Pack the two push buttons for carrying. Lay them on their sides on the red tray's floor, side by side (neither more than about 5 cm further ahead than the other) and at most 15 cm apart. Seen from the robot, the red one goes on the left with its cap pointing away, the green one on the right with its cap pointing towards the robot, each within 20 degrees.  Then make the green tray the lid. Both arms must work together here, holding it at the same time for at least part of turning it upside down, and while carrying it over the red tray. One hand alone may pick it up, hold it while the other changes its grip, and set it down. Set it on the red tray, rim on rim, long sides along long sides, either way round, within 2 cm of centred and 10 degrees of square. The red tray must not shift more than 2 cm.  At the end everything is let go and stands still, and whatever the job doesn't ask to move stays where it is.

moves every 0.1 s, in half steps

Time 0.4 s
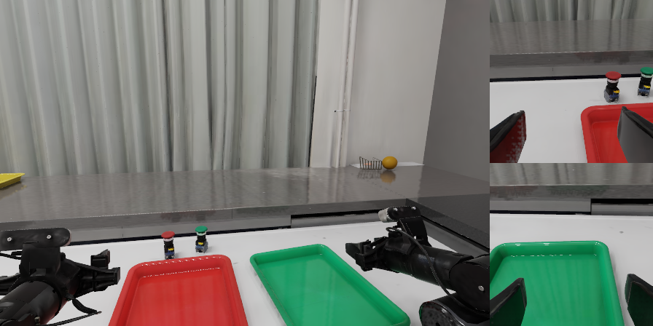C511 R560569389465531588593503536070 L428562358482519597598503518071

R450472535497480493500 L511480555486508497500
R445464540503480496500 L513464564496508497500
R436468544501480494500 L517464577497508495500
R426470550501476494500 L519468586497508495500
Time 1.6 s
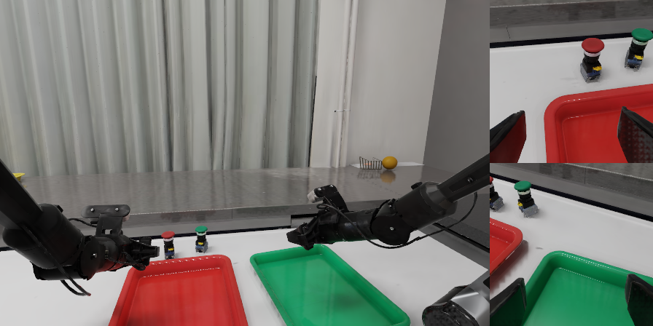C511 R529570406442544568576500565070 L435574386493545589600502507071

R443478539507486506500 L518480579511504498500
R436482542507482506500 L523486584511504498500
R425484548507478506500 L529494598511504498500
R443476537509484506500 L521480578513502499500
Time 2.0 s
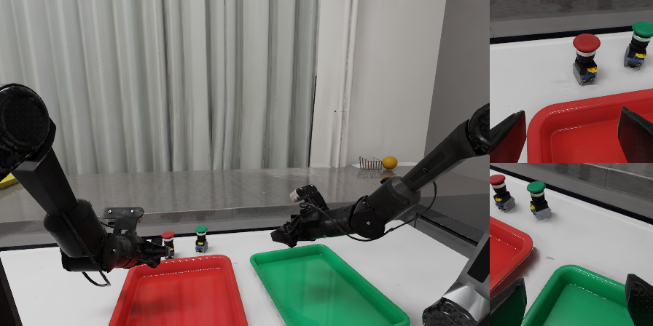C511 R518573413435546561569501572070 L438581397495549587600502505071

R443476537509484506500 L521480578515502497500
R436478544509484506500 L524484583515502497500
R424480550509480508500 L528488594515502497500
R422480551511480508500 L524480583515502497500
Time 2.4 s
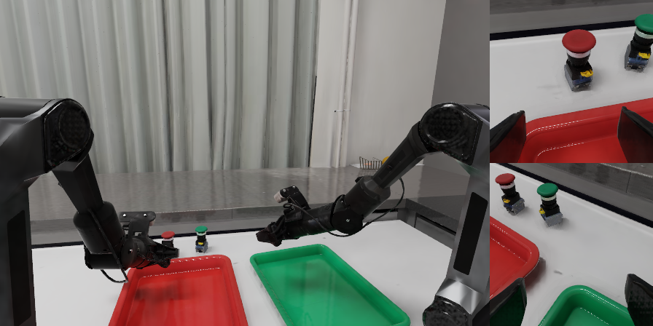C511 R508577419430547554562502578070 L441587406496551586600502504071

R420478551512480509500 L518470569517500497500
R422476551512480509500 L516464559517500497500
R422474551512480511500 L513454548517500497500
R422472551512480511500 L510446541519500498500
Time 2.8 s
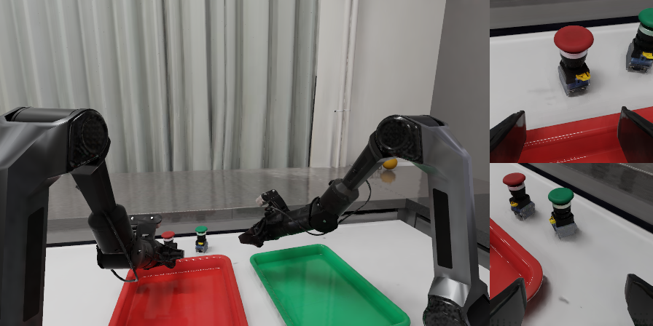C511 R495582426424546546552502585070 L442591410496552585600502504071

R422468549514480511500 L509442535519500498500
R446458536514488511500 L508442532519500498500
R452454533514490511500 L508440532519500498500
R454450533514492511500 L508440532519500498500
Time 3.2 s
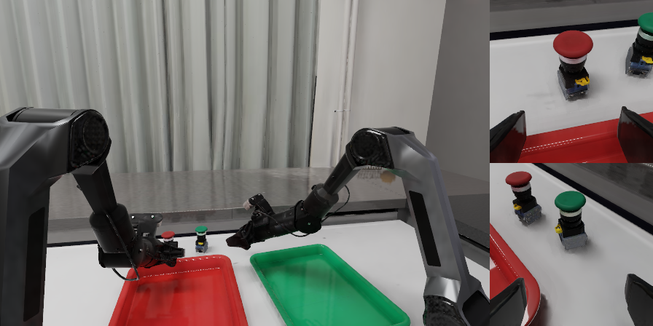C511 R486587430420545539545502589070 L443589412496550586600501504071

R454448535514492511500 L507448526517500497500
R459444530514492511500 L505462517513500499500
R466440528514494511500 L502478509506500499500
R472436525514496513500 L502490502
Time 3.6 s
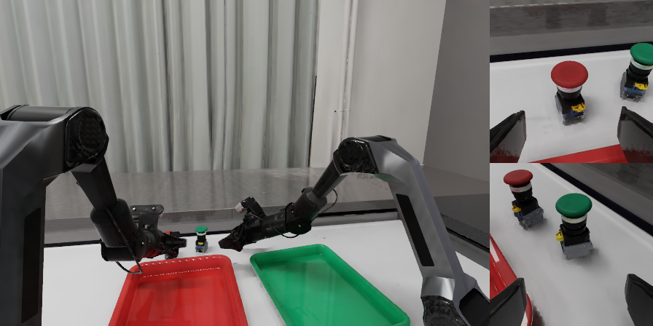C511 R481590433418545535540503592070 L443584414496545589600500504071

R475432523514498513500 L500496500
R477430524514498511500
R479428524514498511500
R479428524514498511500
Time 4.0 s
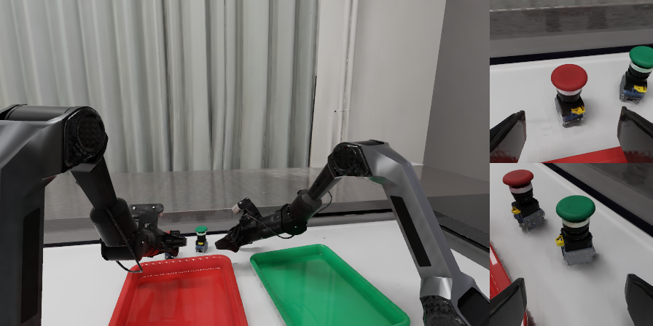C511 R478592434416544533538503593070 L443584414496544589600500504071

R481428525514498511500
R485426521514500511500
R490422518514502511500
R492420517514504511500
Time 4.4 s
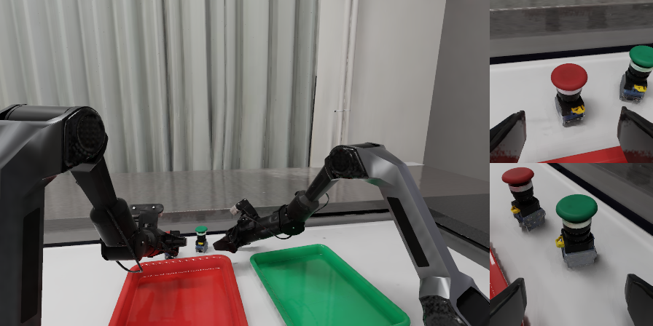C511 R476593435416544531536503593070 L443584414496545589600500504071

R492420517514504511500
R492420517514504511500
R494420519514504511500
R494426517514504511500
R497440514511504508500
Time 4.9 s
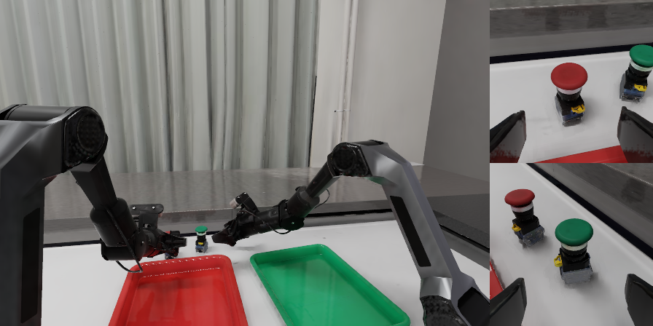C511 R475586436415540534537500593070 L443584414496545589600500504071

R500464508507502506500
R500486502
hold
hold
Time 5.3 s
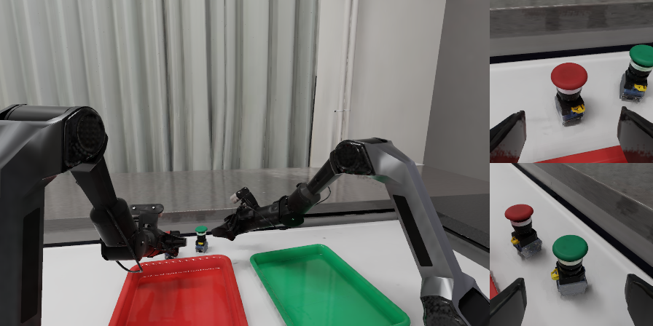C511 R475583437414538535537499593070 L443584414496545589600500504071

hold
hold
R496504501 L500506510
R489508504 L500512518
R473518511 L500528539
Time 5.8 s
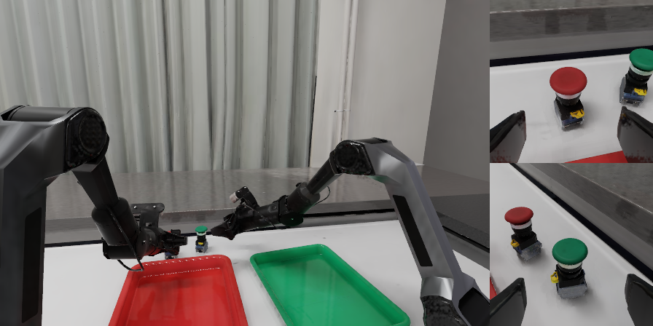C511 R474582438414537535537498593070 L444584416497545589600500504071

R460532514 L499544553
R471532510 L497534542
R471536510 L496530540
R470534514 L496526540
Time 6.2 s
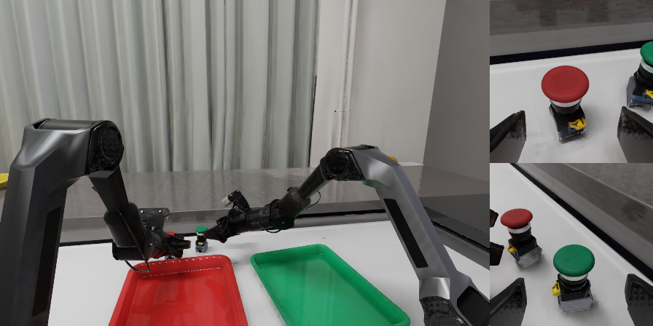C511 R469585439413536535537499593070 L444590423497546589600501503071

R470534516497500495500 L493526542
R480528510 L494518529
R482524509 L496510522
R482522509 L497506516
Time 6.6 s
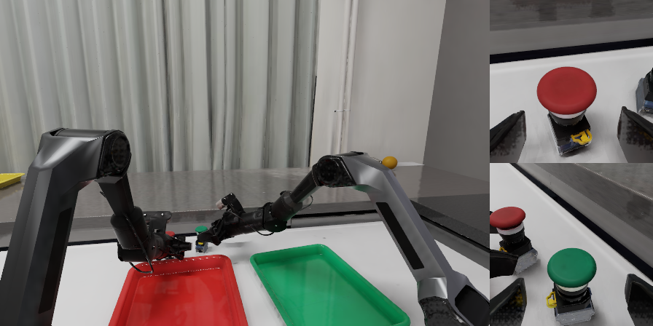C511 R465588441414537535537499593070 L444594427497546589600501503071

R482522507 L497504516
R485522505 L497502514
R487522505 L496502511
R491516504 L496500509
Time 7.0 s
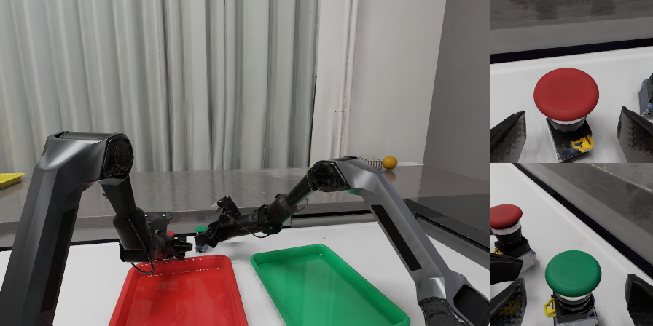C511 R462591442414537534536499593070 L444595429497546589600501503071

R491516504 L496498507
R489514506 L497494505
R491514506 L497494504
R495510503 L497494504
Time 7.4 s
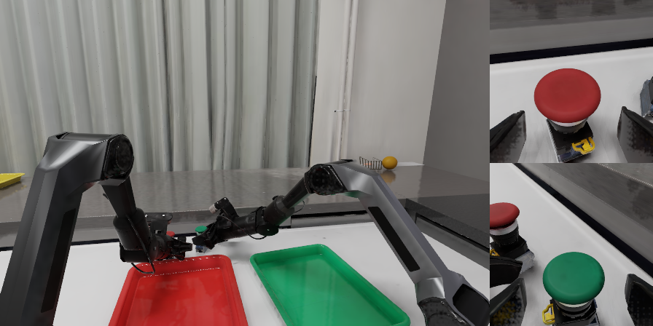C511 R460592443414537534536499593070 L443596430497546589600501503071

R498508502 L497494504
R500506502 L498496502
R500506500
R502506500
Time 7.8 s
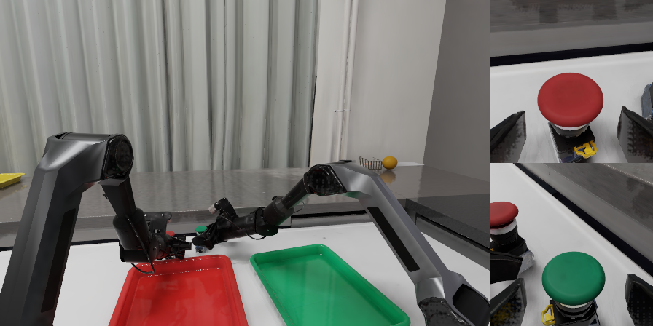C511 R460593443414538534537499593070 L443595430497545589600500504071

R502504500
hold
hold
hold
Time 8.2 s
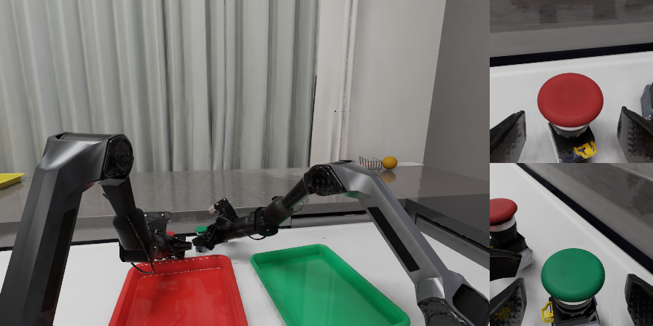C511 R460593443414539534537499593070 L443595430497545589600500503071

hold
hold
R500500500500500500460 L500500500502500500460
R500500500500500500460 L500500500502500500460
R500500500500500500460 L500502500500500500460
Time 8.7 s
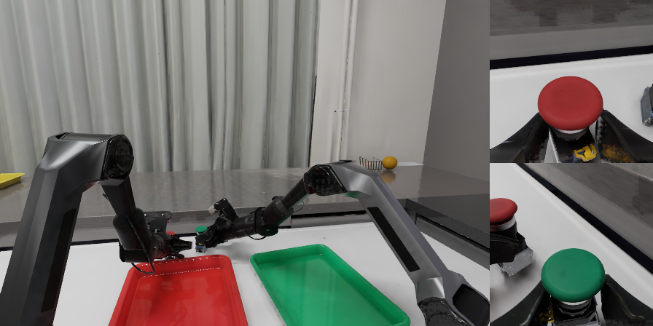C511 R460593443414539534537499593035 L443595430497544590600500503037

R500500500500500500465 L500504498500500500463
R500500500500500500474 L500506498498500500474
R500500500500500500475 L500506498498500500474
R500500500500500500475 L500506498498500500474
L500504498
L500504498
L500504498
L500504498
L500494498
L500486498
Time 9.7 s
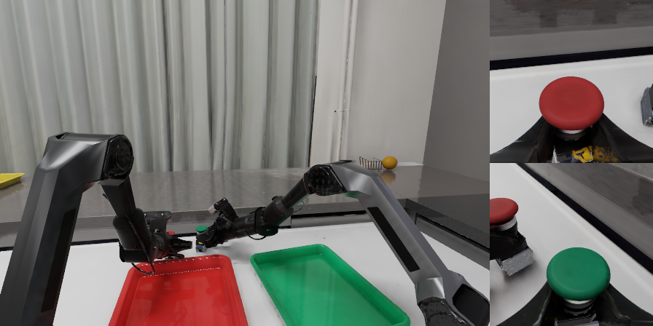C511 R460593443414539534537499593026 L443594430497544590600500504026

L501458496
L501432496496500501490
L501416486486500497490
L503412478478500496490
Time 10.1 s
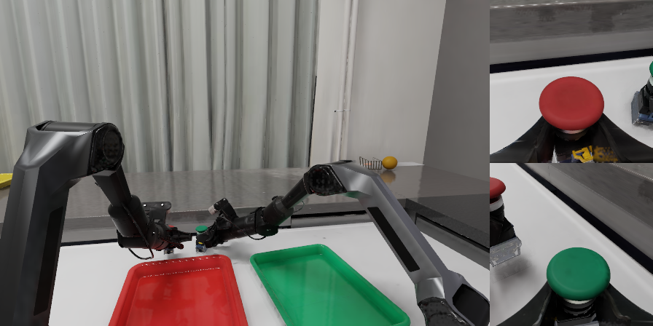C511 R460593443414539534537499593026 L444587428498551586600499503026

L503426464469500492490
L506442450461500490490
L509458438455498491490
L510468431453500492490
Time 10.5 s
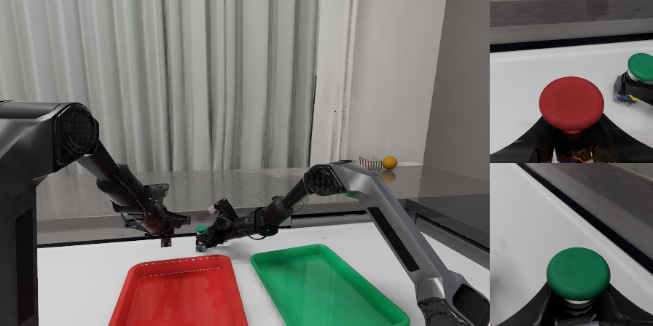C511 R460593443414539534537499593026 L444580422500566575600495504026

R500492500 L512476423453500492490
R500484500 L515482417453502492490
R500460500 L516490413451500492490
R500436498 L517496410449500491490
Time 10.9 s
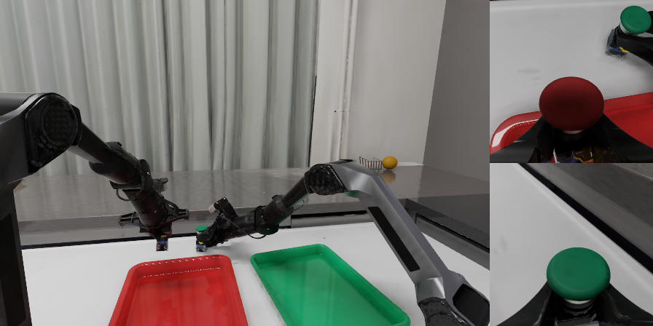C511 R460592443415540534537500593026 L446576409503585553600493506026

R500428500 L518504406447500491490
R498430500 L520508404445500491490
R498452500 L520518402445500491490
R500472500 L521526400443498490490
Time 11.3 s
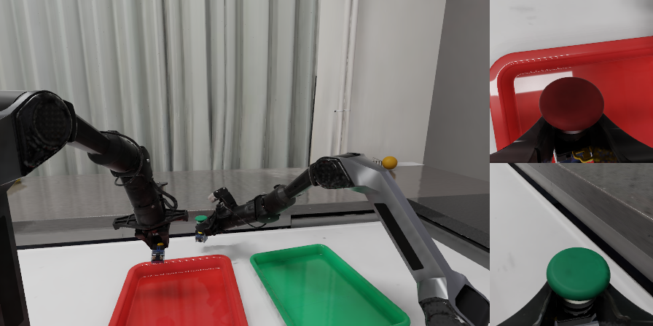C511 R460585443414539533536500593026 L448577396505595530599492508026

R500480502 L523540401442498492490
R501482504 L523550401442500492490
R501482504 L518546422452500494490
R499482504 L520556424452500494490
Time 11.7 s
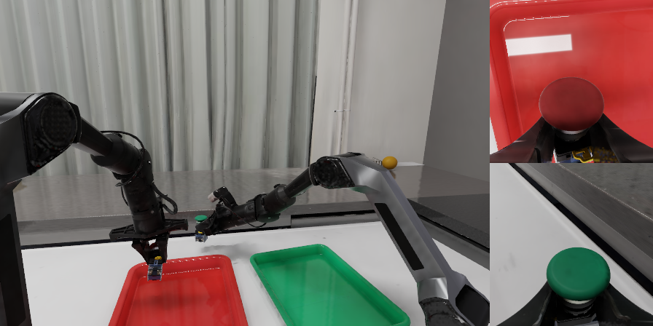C511 R460584443414539533536500593026 L449581388507599511599491511026

R499484504 L518562422452500494490
R500488502 L518558424454502495490
R500494500 L516556434456502495490
L514552442458502493490
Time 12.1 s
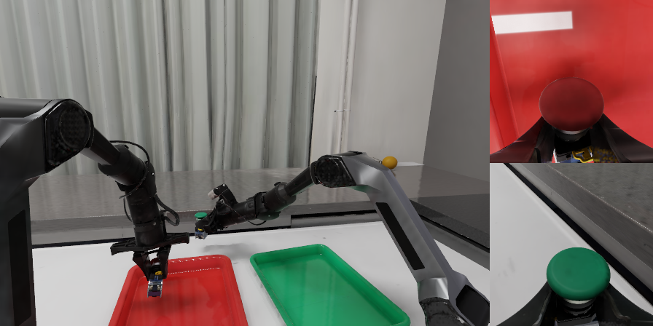C511 R460582443414539534537499593026 L450588384508600501599492513026

L513546446460502494490
L513538449464502495490
L510532453467502493490
L509526457469502494490
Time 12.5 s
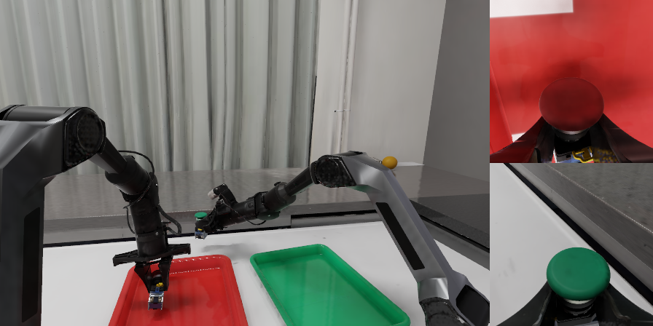C511 R460582443414539534536499593026 L451595383509599492599492513026

L509522457471502494490
L509518457473502494490
L509516457471502494490
L509518457471502494490
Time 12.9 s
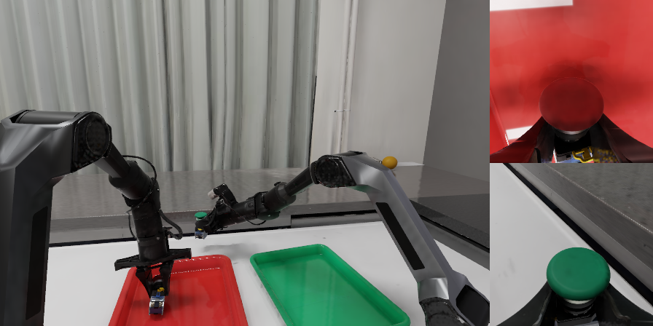C511 R460582443414538534537499593026 L451598383510599488599492513026

L509512457473502494490
L509508455475500495490
L509508455476500495490
L509508455476500495490
L509508455476500495490
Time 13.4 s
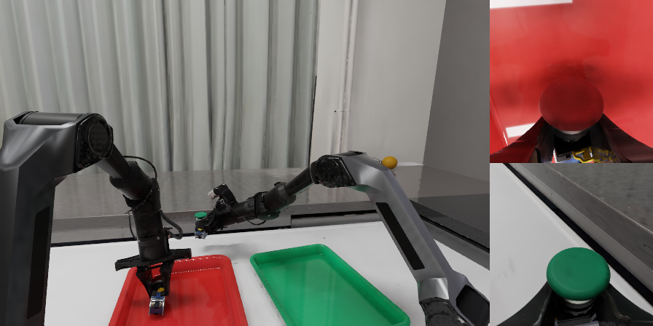C511 R460582443414538534537499593026 L451598383510599487599491513026

L509508455476500495490
L507508457476502497490
L504504460480502498490
L503504464482502498490
